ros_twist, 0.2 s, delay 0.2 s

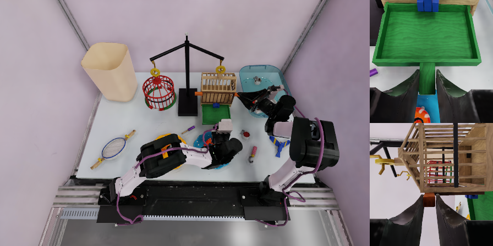R 409 -221 207, 77 64 2, 4 -1 -100, 14. L 307 -122 90, 99 1 -12, 0 -100 -1, 20. Camera -123 9 849, 51 3 -86, 1 -100 -3

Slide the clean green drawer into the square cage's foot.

right_twist: {linear: {x: 0.000, y: 0.000, z: 0.004}, angular: {x: 0.00, y: 0.00, z: 0.00}}
right_gripper: {position: 0.000}
left_twist: {linear: {x: -0.002, y: 0.001, z: 0.000}, angular: {x: 0.00, y: 0.00, z: 0.00}}
left_gripper: {position: 0.000}
